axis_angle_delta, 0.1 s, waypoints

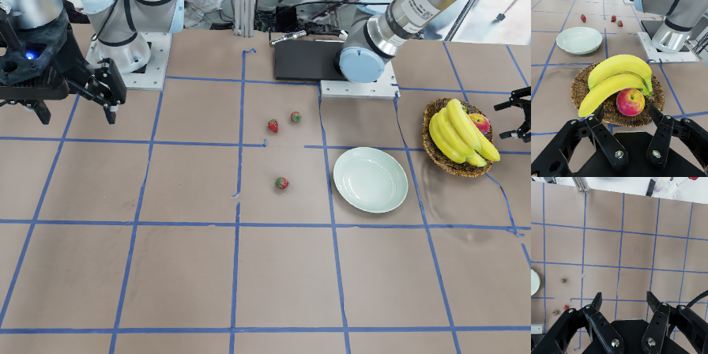R 537 -235 377, 5 -5 -100, 10 -99 5, 88. L 279 701 97, -14 -67 -73, -99 11 9, 87. Camera 869 13 802, -49 6 -87, 1 100 6

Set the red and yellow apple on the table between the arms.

left position: -1.9 1.3 -2.1; rotation: -0.46 -0.83 -0.32 6.0
